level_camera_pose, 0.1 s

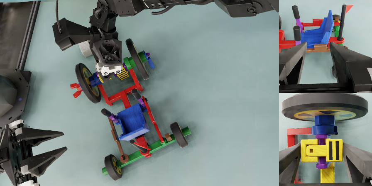R -274 616 333, -43 85 -29, -35 14 92, 50. L -335 539 125, 91 25 35, 36 -1 -93, 29. Camera 707, -25 89 37, 96 27 0
R431654333457585471465514592050 L416635281591525535536499407029

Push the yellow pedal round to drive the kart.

R430654339456585472466513593039 L416635281590525535536499407030
